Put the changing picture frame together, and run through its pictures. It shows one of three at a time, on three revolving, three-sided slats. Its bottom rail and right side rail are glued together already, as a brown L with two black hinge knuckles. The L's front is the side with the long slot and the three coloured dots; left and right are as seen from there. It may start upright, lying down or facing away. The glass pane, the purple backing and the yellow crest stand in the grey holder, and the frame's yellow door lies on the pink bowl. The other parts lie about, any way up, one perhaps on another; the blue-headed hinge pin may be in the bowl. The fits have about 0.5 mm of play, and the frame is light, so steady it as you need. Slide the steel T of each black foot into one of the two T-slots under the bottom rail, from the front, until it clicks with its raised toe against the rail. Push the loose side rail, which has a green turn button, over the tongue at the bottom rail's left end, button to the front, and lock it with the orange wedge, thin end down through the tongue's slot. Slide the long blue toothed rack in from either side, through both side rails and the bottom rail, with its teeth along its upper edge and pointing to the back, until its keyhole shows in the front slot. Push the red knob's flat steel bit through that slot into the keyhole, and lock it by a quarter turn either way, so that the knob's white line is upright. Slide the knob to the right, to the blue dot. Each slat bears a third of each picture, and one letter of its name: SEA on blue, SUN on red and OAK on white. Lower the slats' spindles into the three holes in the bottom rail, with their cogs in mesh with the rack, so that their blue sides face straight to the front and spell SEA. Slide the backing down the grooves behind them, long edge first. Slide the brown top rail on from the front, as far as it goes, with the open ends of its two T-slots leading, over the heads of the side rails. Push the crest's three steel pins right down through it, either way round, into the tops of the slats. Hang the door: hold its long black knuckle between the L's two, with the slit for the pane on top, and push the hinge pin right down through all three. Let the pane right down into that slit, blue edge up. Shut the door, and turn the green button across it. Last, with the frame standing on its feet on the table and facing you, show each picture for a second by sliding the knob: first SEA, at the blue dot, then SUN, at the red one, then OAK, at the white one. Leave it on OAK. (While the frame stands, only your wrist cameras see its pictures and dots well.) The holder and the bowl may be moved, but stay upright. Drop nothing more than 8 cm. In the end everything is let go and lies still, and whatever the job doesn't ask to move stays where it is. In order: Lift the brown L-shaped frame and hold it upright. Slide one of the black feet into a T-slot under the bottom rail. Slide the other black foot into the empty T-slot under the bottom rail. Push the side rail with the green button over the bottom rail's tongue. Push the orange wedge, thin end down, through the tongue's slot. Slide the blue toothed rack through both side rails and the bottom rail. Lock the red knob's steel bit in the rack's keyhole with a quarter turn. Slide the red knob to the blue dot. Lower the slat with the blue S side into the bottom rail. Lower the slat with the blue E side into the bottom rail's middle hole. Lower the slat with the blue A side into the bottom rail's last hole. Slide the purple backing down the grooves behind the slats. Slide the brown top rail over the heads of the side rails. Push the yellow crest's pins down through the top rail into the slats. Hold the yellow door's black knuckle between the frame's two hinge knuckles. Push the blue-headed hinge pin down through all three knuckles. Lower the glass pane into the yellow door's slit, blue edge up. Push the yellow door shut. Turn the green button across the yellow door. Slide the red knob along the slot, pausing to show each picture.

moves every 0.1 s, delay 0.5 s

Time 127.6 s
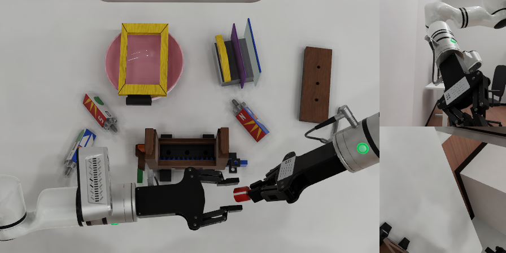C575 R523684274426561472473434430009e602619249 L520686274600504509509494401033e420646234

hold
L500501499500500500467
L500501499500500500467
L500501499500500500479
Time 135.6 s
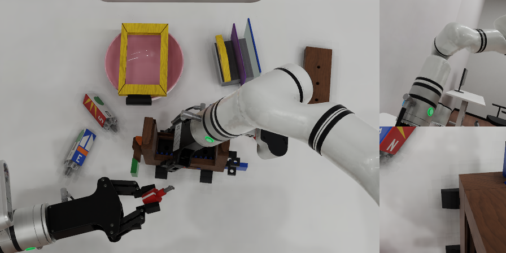C575 R490719299455589498487492401052e562624264 L490678271596503527526466410020e399637216

R496473499492514503490 L500507503469495495490
R497481499494509502490 L500506504470496495490
R499491500497504501490e502491502 L500507505469496495490
R499495500 L500507505469495495490
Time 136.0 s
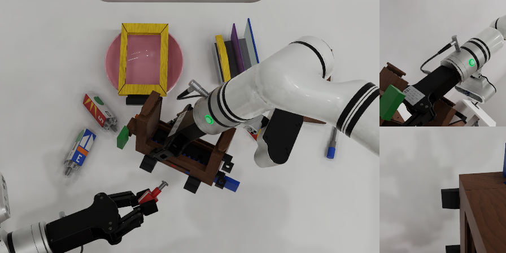C575 R489703298450586496456471415052e568617267 L488680271592511539534428440020e394633209

L500506504471495496490
L500506503471496496490
L500505502479498497490
L500504501487499498490e500496509
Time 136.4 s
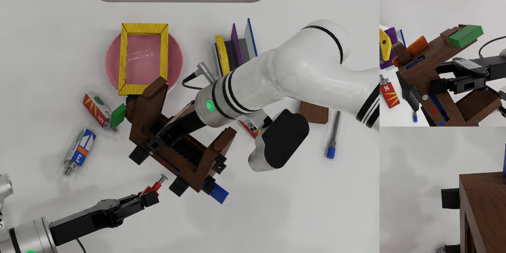C575 R488693298446584496443460428052e572613268 L489683273590521538529406483020e391628212

L499503500494499499490e500500500
L499501501
L499501500
hold
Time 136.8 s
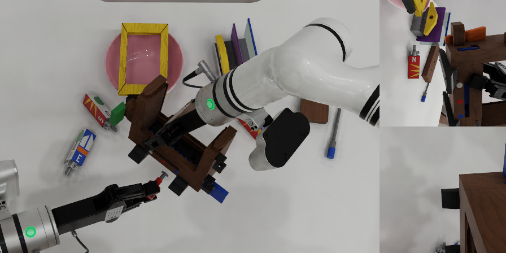C575 R488693298446584496443460428052e572611268 L489685275589530534522406526020e389622221

hold
L500502503500500501490
L501503505
L502504507500501501490
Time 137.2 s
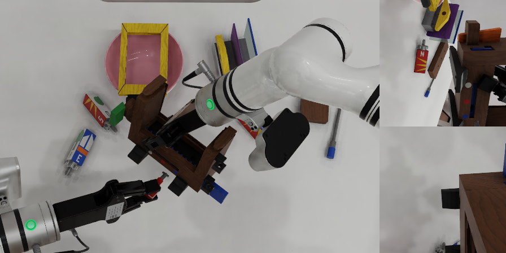C575 R488693298446584496443460428052e572611268 L489686275589531532520408533020e389621223

L503504506
L503503506500502501490
L503503504
L501502503
hold
